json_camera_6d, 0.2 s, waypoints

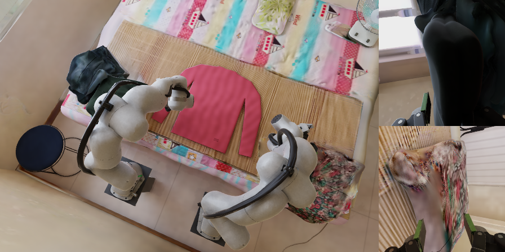R 716 160 1240, 73 58 35, 42 2 -91, 63. L -318 -168 1222, -99 -8 12, 9 28 96, 43. Camera 1338, -1 -28 -96
{"right": {"position": [0.716, 0.160, 1.240], "rotation": [0.535, -0.813, 0.231, 0.418, 0.017, -0.908], "gripper": 0.063}, "left": {"position": [-0.318, -0.168, 1.222], "rotation": [0.111, -0.957, 0.268, 0.089, 0.278, 0.956], "gripper": 0.043}}

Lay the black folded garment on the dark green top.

{"right": {"position": [0.716, 0.160, 1.240], "rotation": [0.535, -0.812, 0.233, 0.419, 0.016, -0.908], "gripper": 0.062}, "left": {"position": [-0.318, -0.165, 1.232], "rotation": [0.111, -0.956, 0.270, 0.084, 0.280, 0.956], "gripper": 0.003}}
